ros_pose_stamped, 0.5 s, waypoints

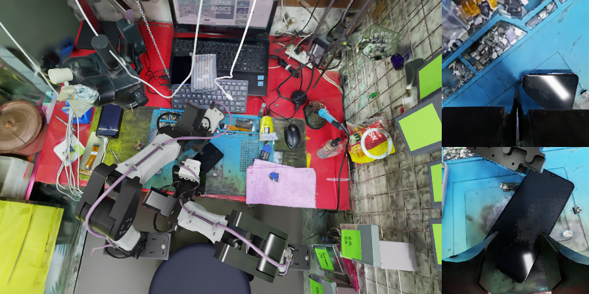R 247 66 28, 89 -15 -43, -17 -99 0, 53. L 355 42 17, 36 -38 -85, -62 -78 9, 0. Camera 79 -26 885, 29 1 -96, 7 -100 1
right_pose: {position: {x: 0.2474, y: 0.0663, z: 0.0277}, orientation: {x: 0.844, y: -0.072, z: 0.530, w: 0.043}}
right_gripper: {position: 0.0531}
left_pose: {position: {x: 0.3546, y: 0.0417, z: 0.0174}, orientation: {x: 0.912, y: -0.307, z: 0.239, w: 0.128}}
left_gripper: {position: 0.0000}

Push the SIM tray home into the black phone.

right_pose: {position: {x: 0.2438, y: 0.0642, z: 0.0197}, orientation: {x: 0.853, y: -0.066, z: 0.516, w: 0.044}}
right_gripper: {position: 0.0521}
left_pose: {position: {x: 0.3623, y: 0.0724, z: 0.0474}, orientation: {x: 0.899, y: -0.315, z: 0.281, w: 0.115}}
left_gripper: {position: 0.0150}
